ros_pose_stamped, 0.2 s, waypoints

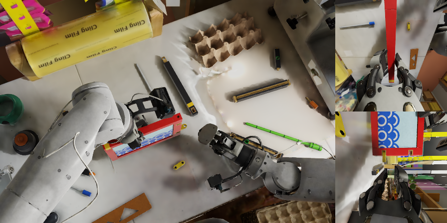R 393 -181 86, 79 61 1, 0 -1 100, 18. L 435 -18 177, 0 -26 -97, -100 1 0, 19. Camera 200 2 1063, 28 -12 -95, -39 -92 0
right_pose: {position: {x: 0.3931, y: -0.1809, z: 0.0858}, orientation: {x: 0.315, y: 0.630, z: 0.638, w: 0.311}}
right_gripper: {position: 0.0178}
left_pose: {position: {x: 0.4354, y: -0.0180, z: 0.1771}, orientation: {x: 0.696, y: -0.706, z: 0.091, w: 0.093}}
left_gripper: {position: 0.0192}

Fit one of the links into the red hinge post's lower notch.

right_pose: {position: {x: 0.3932, y: -0.1809, z: 0.0858}, orientation: {x: 0.315, y: 0.630, z: 0.638, w: 0.311}}
right_gripper: {position: 0.0181}
left_pose: {position: {x: 0.4355, y: -0.0188, z: 0.1722}, orientation: {x: 0.696, y: -0.706, z: 0.092, w: 0.093}}
left_gripper: {position: 0.0046}
